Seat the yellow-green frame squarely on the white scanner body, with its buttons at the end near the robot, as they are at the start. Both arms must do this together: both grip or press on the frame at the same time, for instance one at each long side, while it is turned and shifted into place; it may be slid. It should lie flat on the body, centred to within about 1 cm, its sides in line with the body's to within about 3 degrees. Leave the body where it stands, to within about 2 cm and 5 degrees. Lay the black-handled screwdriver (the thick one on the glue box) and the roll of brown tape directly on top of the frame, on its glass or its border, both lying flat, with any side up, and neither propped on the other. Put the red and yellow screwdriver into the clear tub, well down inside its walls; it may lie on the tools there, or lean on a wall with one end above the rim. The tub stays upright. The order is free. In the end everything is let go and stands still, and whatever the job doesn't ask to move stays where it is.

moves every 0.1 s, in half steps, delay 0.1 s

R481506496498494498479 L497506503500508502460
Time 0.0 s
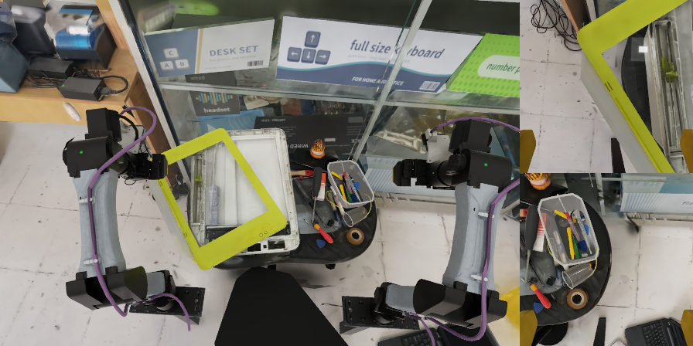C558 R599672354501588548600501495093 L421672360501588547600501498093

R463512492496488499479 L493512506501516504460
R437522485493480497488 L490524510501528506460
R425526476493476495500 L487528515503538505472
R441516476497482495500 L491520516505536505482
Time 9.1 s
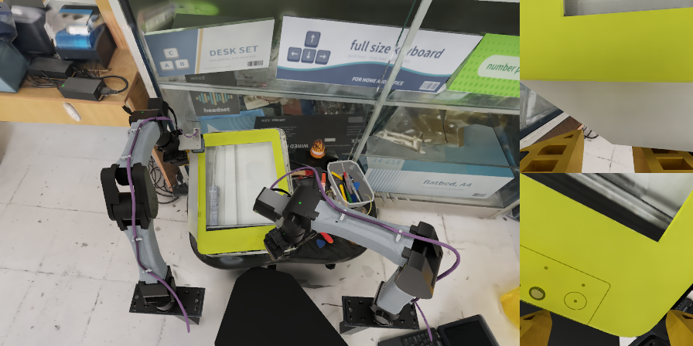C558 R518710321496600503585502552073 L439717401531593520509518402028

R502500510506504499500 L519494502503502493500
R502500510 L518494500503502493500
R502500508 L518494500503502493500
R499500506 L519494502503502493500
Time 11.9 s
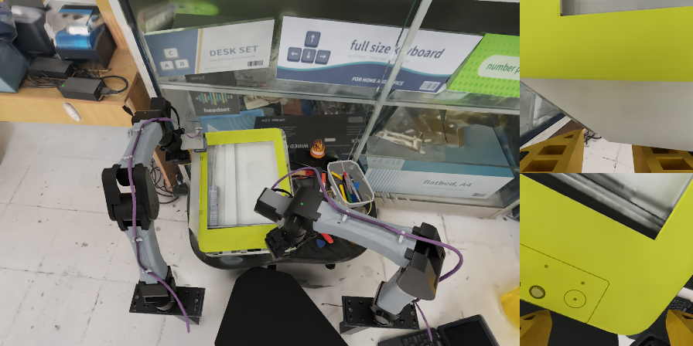C558 R518709322497600506586500551073 L440716402531593522508520402028

L519494504498502492500
L519494504498502492500
R511500493 L507494503498502492500
R519500485 L496494501498502492500
R531498475 L478494501498502492500
R541498462 L461494500499502494500
R541494454 L451474490501502494540
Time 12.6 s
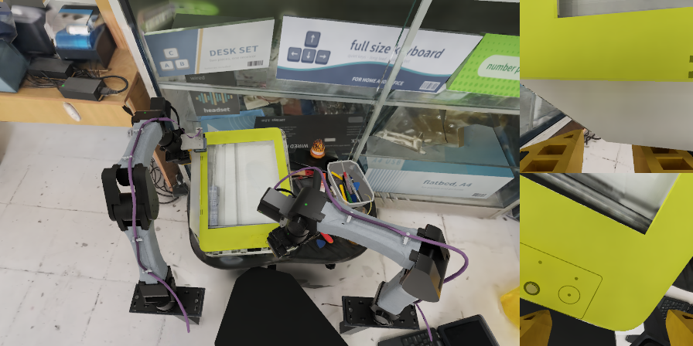C558 R521709323496600509586499551073 L440716402532592522508520402028

R535492447490498500500 L442458478500502498540
R523492448486496501500 L431440464498500500540
R517494447484494500500 L423424456499500504528
R515494447481494498500 L419408450499500506518
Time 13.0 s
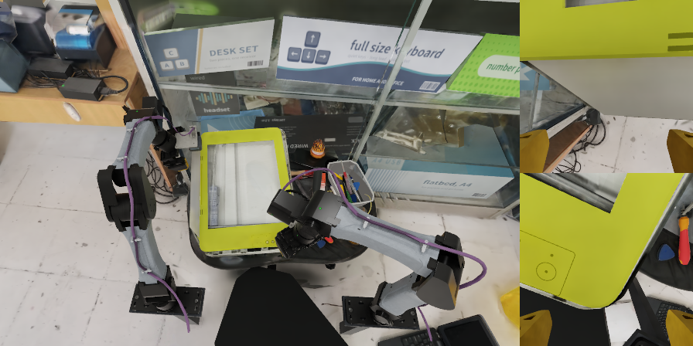C558 R525706322494599514587498549073 L437713401537590521509519402082

R513498448481494496500 L435422455502502508505
R528480459481494496500 L441426454502502508500
R541460472484494500500 L446436451499502506500
R556460494488490503500 L448448460499500506500
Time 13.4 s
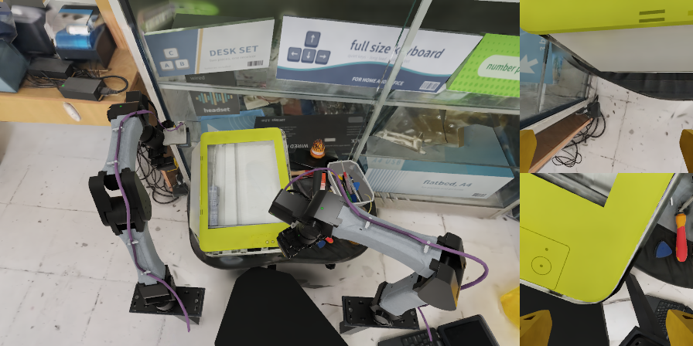C558 R527705323496599514588497548073 L431704397537590521509519402092

R561468509493484508500 L454458469500500508500
R562482513495480507500 L461470474500500508500
R559498516495476505500 L464472477502500508500
R553512515495472505500 L465474481502500508500
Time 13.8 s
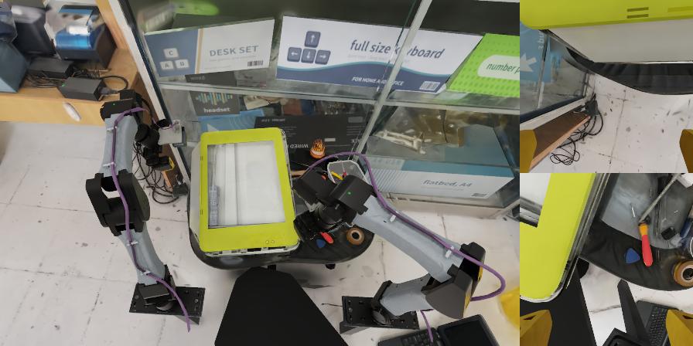C558 R538699332493598520589497545073 L430701395538590520509518402092

R543516519496470509500 L465474481502500508500
R531526522497470513500 L468476485502500508500
R521536522498468517500 L477484487502500508500
R510546518498468519500 L486496491499500506500
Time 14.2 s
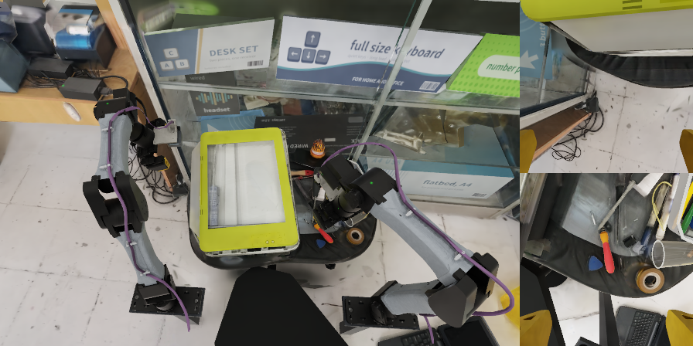C558 R551700341496597524588493546073 L427698394537590522509520402092

R491562506497468521460 L493504495
R475576497497470521460 L494508499
R463582490497472523475 L495508503
R456582487495476524495 L497506503
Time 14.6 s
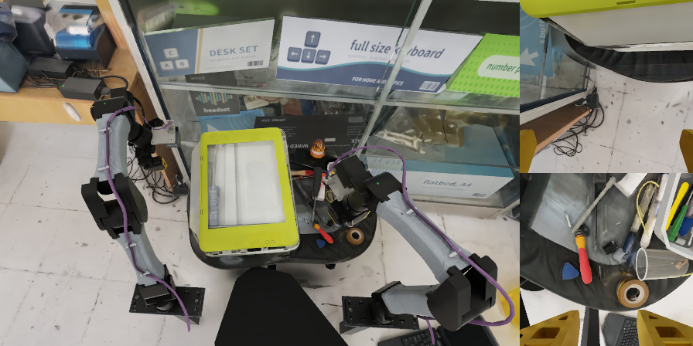C558 R558711345495597525586491550033 L426697392535591521508520402092

R454572486497478523500 L499506504
R449562485497480523500 L499506504
R451554484495482522500 L501504504
R451542482495484522500 L501504504
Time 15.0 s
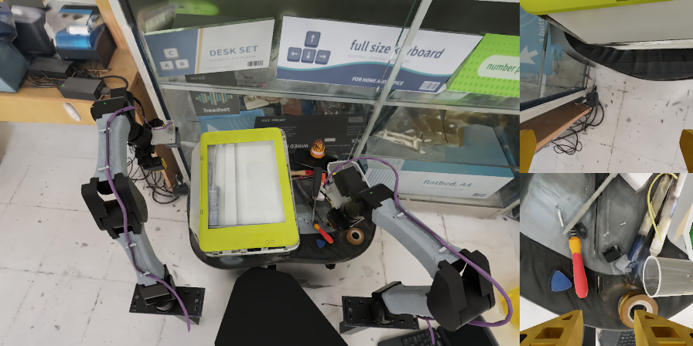C558 R559722346494596526585491553030 L425697392535591521508520402092

R452540480492484520500 L501504504
R456540475490484519500 L501504504
R457540471487484517500 L501504504
R459538470485484518500 L501504504
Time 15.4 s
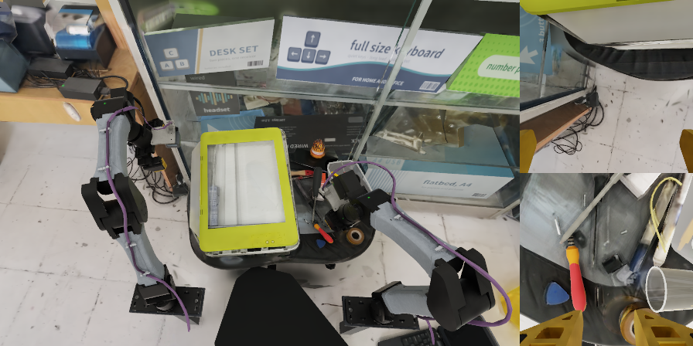C558 R558726348492595529585491552030 L425697392535591521508520402092

R458538468485484518500 L501504504
R458538468483484516500 L500504502
R460540466483484516500 L500504502
R460534466483484516500 L500506502
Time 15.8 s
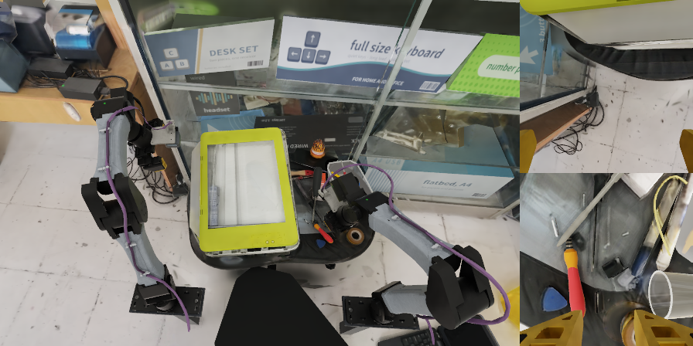C558 R558729348492595530585491552030 L425697392535591521508520402093

R461528464483484516500 L500506502
R459522464485484518500 L500504502
R459522464485484516500 L500504502
R461522464483484516500 L500504502
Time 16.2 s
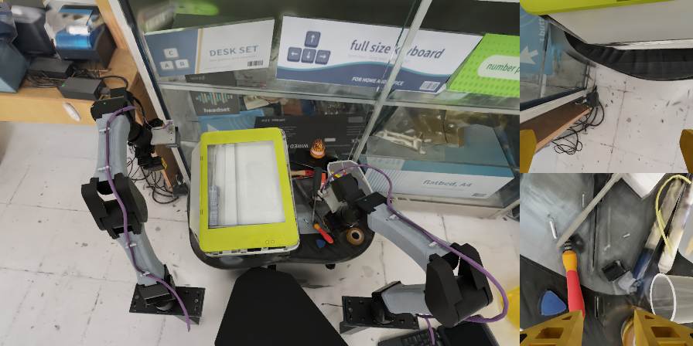C558 R557730348492595530585491552030 L425697392535591521508520402093

R461520464483484516500 L500504502
R466518467485486516500 L500504502
R469512472487488513500
R473506479490490512500
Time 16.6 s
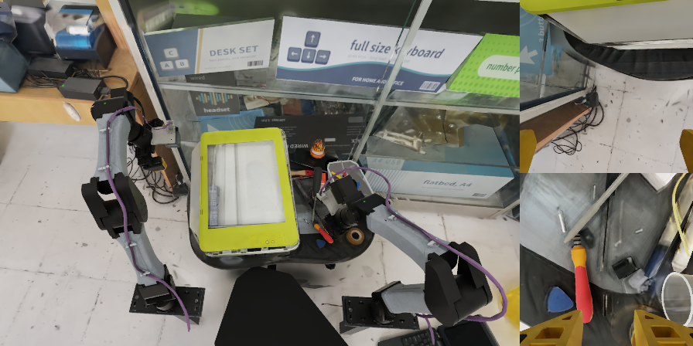C558 R556732346489596526583495555030 L425698393535591521508520402093

R481502488494494510500
R490500492497496505500
R495500495
hold
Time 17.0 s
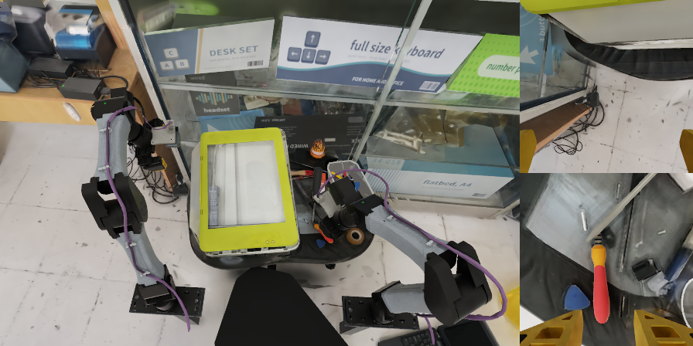C558 R553733344483596523581501558030 L425698393535591521508520402093

hold
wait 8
R494516501500496500500
R484530503500492500500
R483558506500492500500
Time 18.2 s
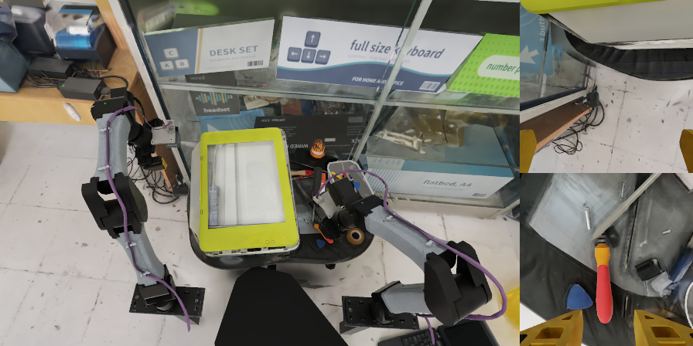C558 R553733343483596522581501559030 L425698393535591521508520402093

R484574510502494502500
R489558515505496503500
R486542521509498504500
R484528528512498508500
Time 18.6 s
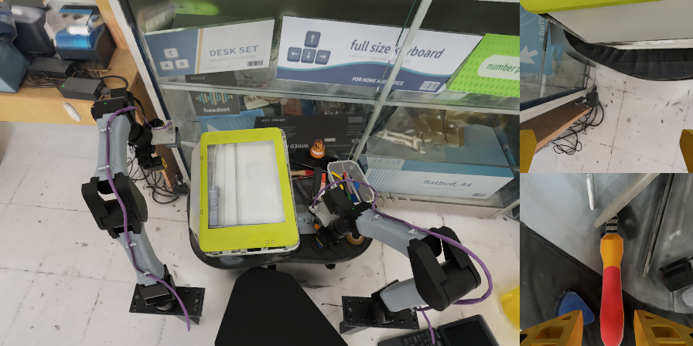C558 R552745341485598516579502561030 L425698393535591521508520402093

R485520524512498506500
R490510519507500505500
R490500519507500505500
R493500514505500503500
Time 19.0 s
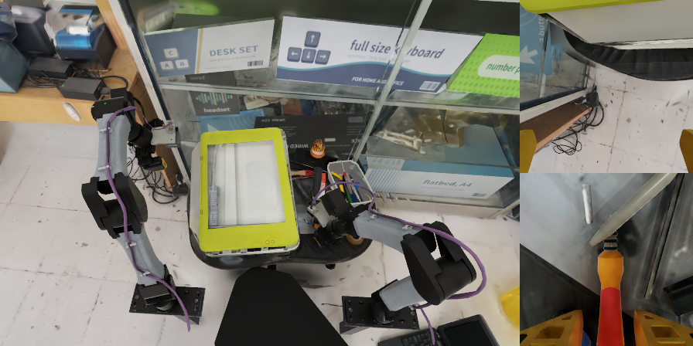C558 R551748343484597519579501561030 L425698393535591521508520402093

R494500510
R496500509
R495500507
R497500505
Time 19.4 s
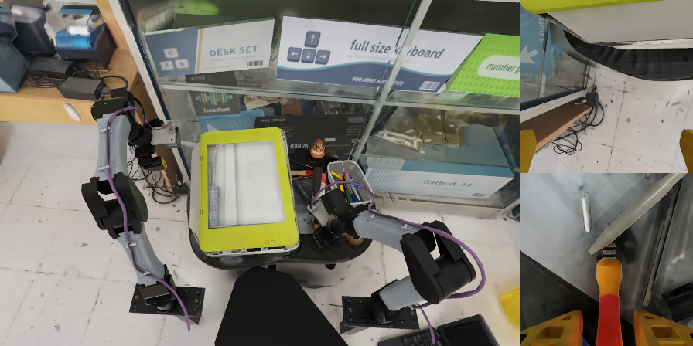C558 R551748343483596521579501561030 L425698393535591521508520402093

R497498505
R498498502
R498498502500500500471
R498498500500500500471
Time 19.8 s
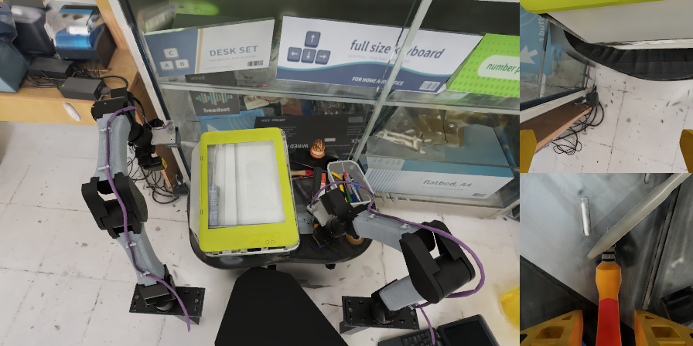C558 R551748344483596521579501561030 L425698393535591521508520402093

R498498500500500500486
R500498500500500500486
R498498500500500502486
R502494500
R503490497
R511488487
R519484475
R527480465
R532478458
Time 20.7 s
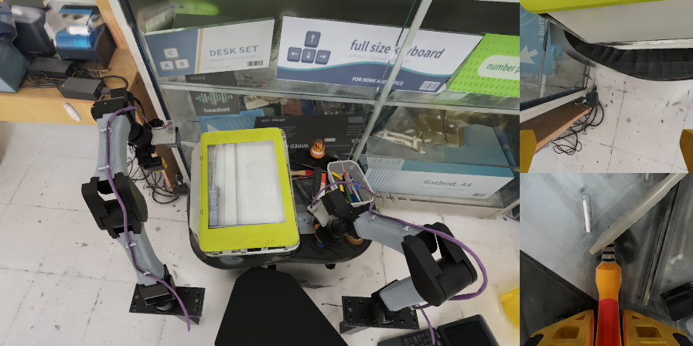C558 R551747343482596522579500562015 L425698393535591521508520402093

R531464462
R527452465
R519428475
R510408488
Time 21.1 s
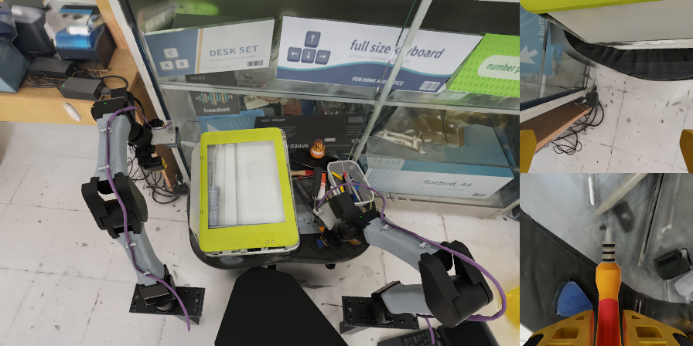C558 R554743339482595523578500562015 L425698393535591521508520402093

R511388522498504500490
R519382541498508500490
R534412552496512499490
R543446554491514498490
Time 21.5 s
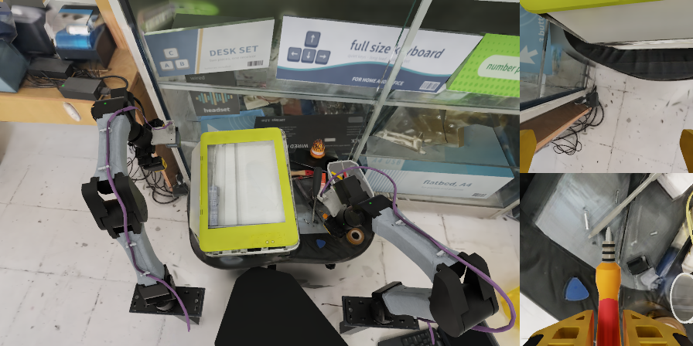C558 R554728344481595526580499561015 L425698393535591521508520402093

R543476548487512497490
R540482552487512499490
R533474556494510499490
R529474555498510500490
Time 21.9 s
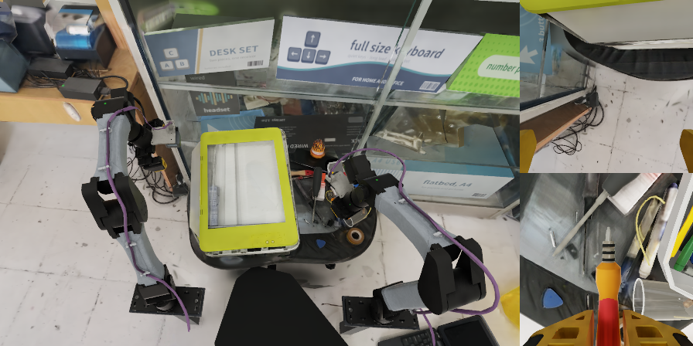C558 R561721356485596524585500553015 L425698393535591521508520402093

R526478541498508502490
R524482534497506503490
R521482528497506503490
R516482525496506501490
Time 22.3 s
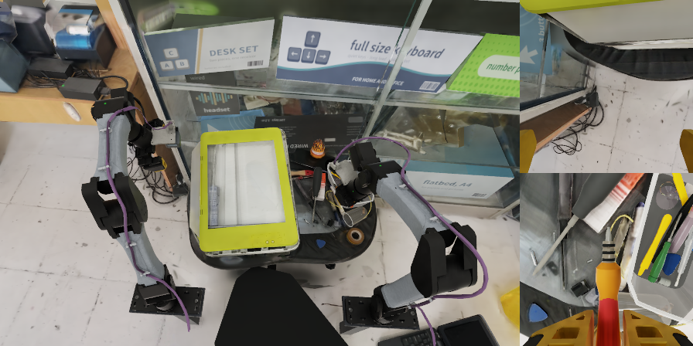C558 R564719364486596525587500549015 L425698393535591521508520402093

R512484518
R513486513
R515488513498504502490
R515486513
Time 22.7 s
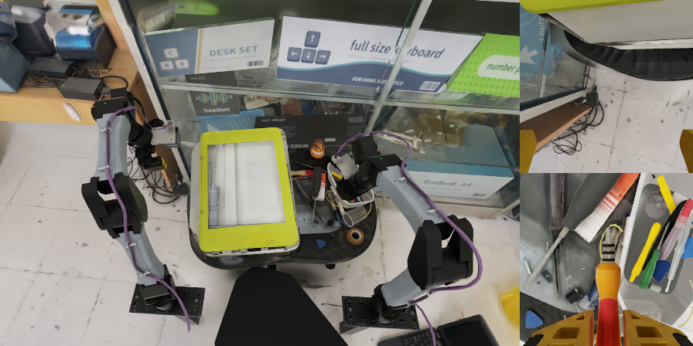C558 R565718367487596525588500547015 L425698393535591521508520402093

R514486515498506502490
R511486514
R510488508
R508490500
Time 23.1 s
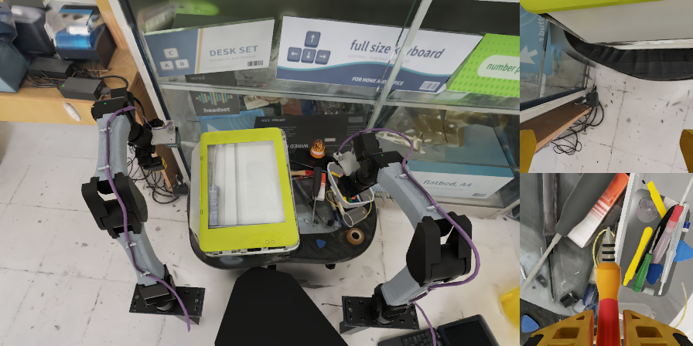C558 R566718370487596525589500546015 L425698393535591521508520402093

R508490498
R506490499
R506490501
R504490501
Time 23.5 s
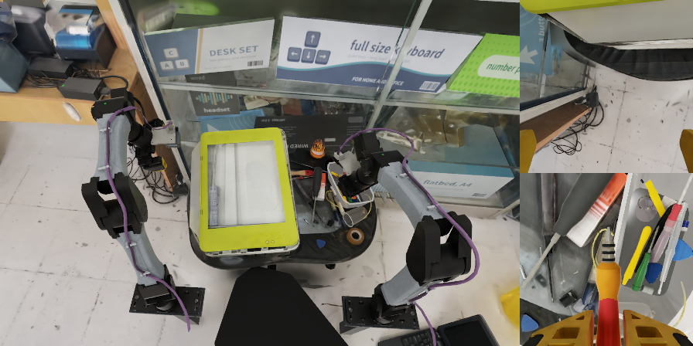C558 R567718370487596525589500546015 L425698393535591521508520402093

R502494500
hold
hold
hold
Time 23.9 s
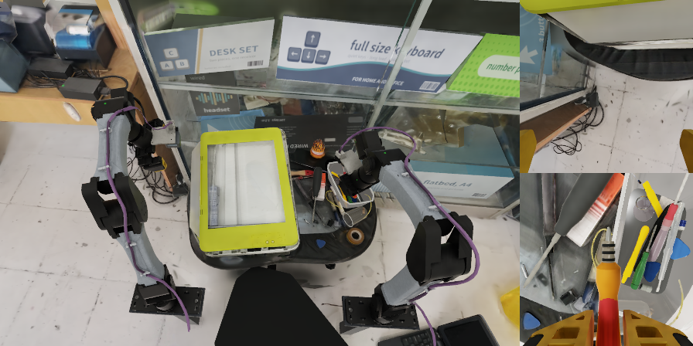C558 R567716370487596525589501545015 L425698393535591521508520402093

hold
hold
R515514523500504500490
R533528546500510500490
R530526544502510500490
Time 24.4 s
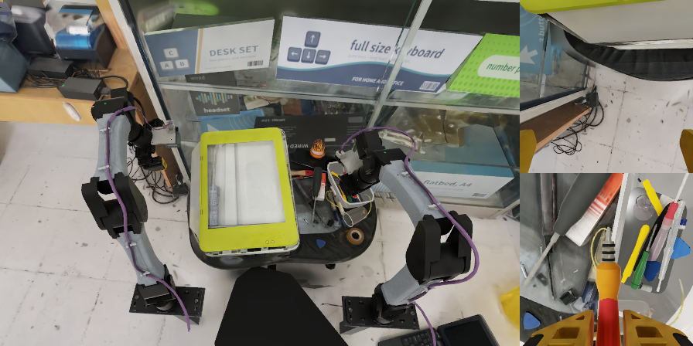C558 R568718371487596523590502544015 L425698393535591521508520402093

R530532551504508499490
R526532560510508500490
R532538571510510500490
R526558560510508500490
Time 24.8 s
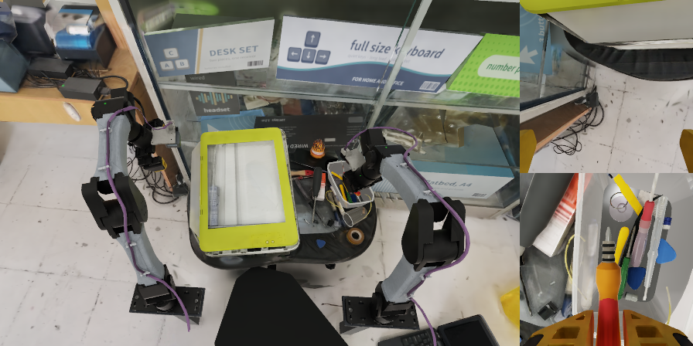C558 R574724376489597521593503537015 L425698393535591521508520402093

R514570544510504500490
R503560530512500499490
R499570515508498498490
R500578508506498499490
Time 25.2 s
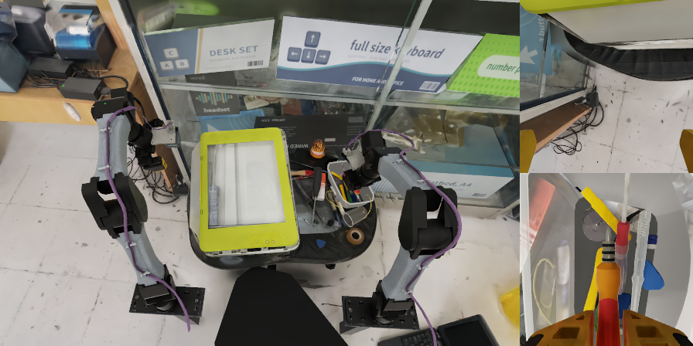C558 R577733382489597523594502535015 L425698393535591521508520402093

R499560506
R499540504
R499516506506498499490
R499510504506500499490
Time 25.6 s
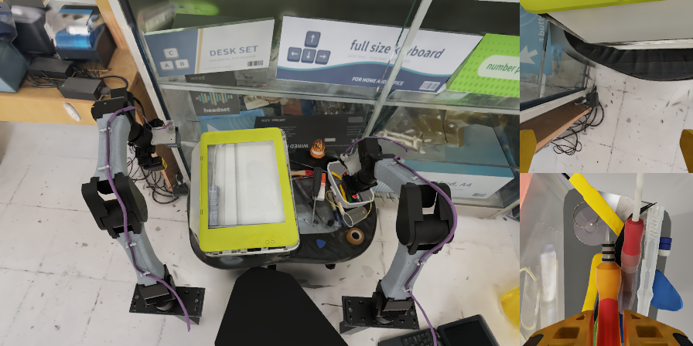C558 R577741383489597523594502535015 L425698393535591521508520402093

R500512500
R500512498
R499512496502498498515
R500508498502500498515
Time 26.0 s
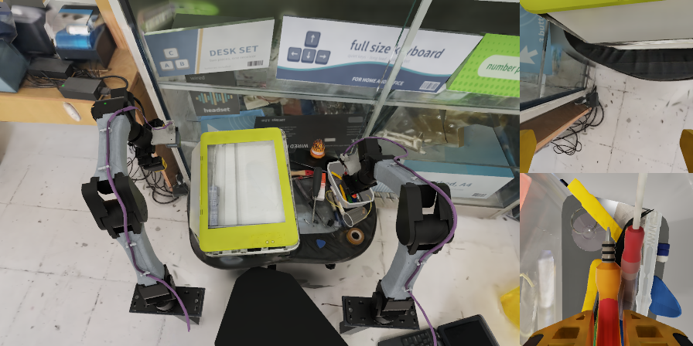C558 R577741383489596525594502535015 L425698393535591521508520402093

R500502500502500498513
hold
hold
hold
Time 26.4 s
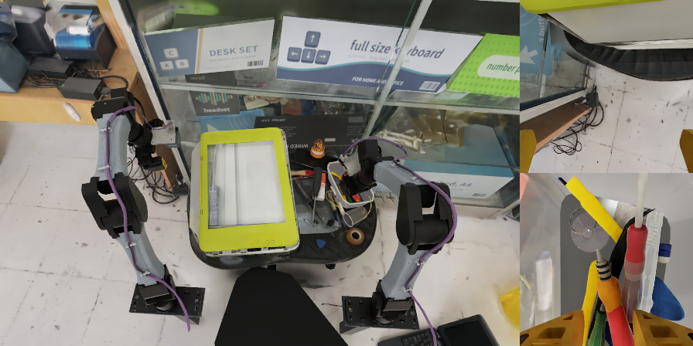C558 R577742383489596526594501535028 L425698393535591521508520402093

R502472498
R502444498
R494406499502504500500
R487366505508508498500
R463374510522518497516
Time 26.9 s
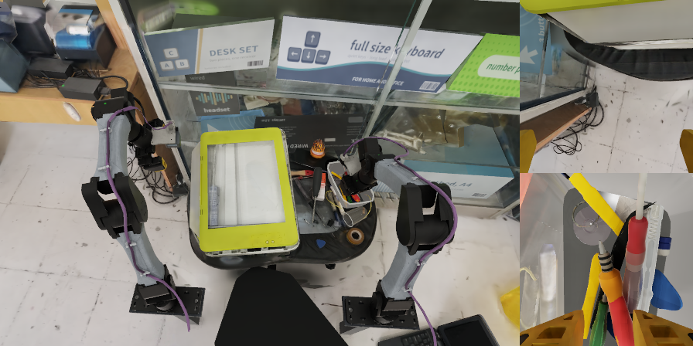C558 R577739383489597524594502534028 L425698393535591521508520402093

R442402505528528498516
R430448499528536498509
R433480501530544497500
R439488512534548497500
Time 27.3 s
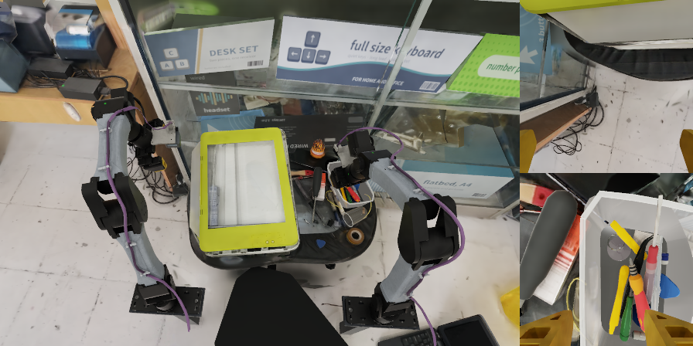C558 R566727383493593536596496528043 L425698393535591521508520402093

R446478524538550498500
R466464532537542500500
R474462532537540502500
R479468525533536501500
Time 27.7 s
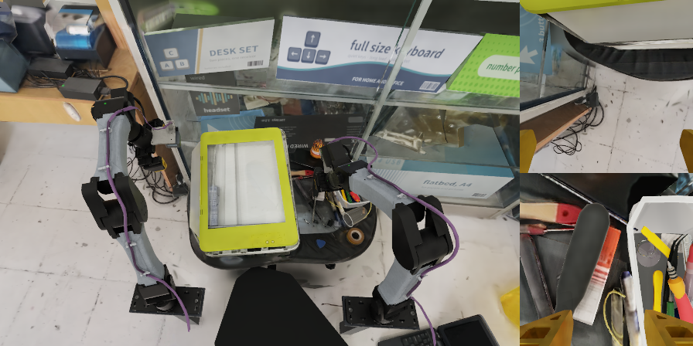C558 R556729383503589546599491512043 L425698393535591521508520402093

R480474521529532500500
R477474517527526500500
R485480518521524502500
R491486514518522500500
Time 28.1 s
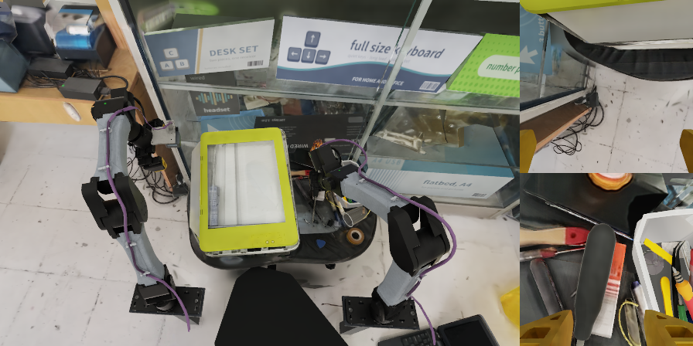C558 R552727385508584554599490500043 L425698393535591521508520402093

R490490512516520500500
R486494511516518498500
R486496511514518499500
R490500510512516499500
